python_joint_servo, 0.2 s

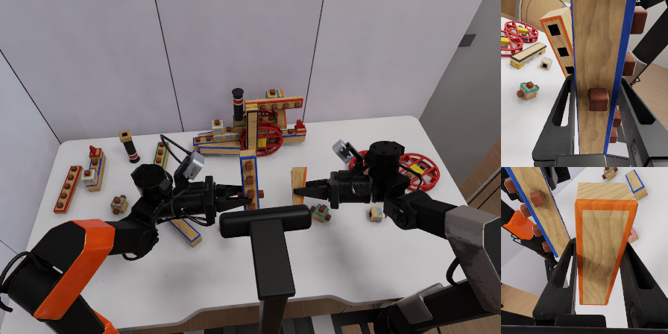R joints 17 79 -40 -19 57 17, 242 -109 210, 24 95 -20, 75 -31 -58, 31. L joints -37 92 -39 -58 -55 -22, 219 10 240, -1 -100 2, -92 2 38, 32. Camera -175 45 830, 62 -7 -78, -11 -99 0
right.servo_j([0.297, 1.373, -0.701, -0.338, 0.992, 0.296])
right.gripper.move(0.031)
left.servo_j([-0.638, 1.604, -0.672, -1.007, -0.958, -0.388])
left.gripper.move(0.032)

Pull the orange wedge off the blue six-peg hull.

right.servo_j([0.331, 1.351, -0.791, 0.017, 0.742, 0.313])
right.gripper.move(0.000)
left.gripper.move(0.000)
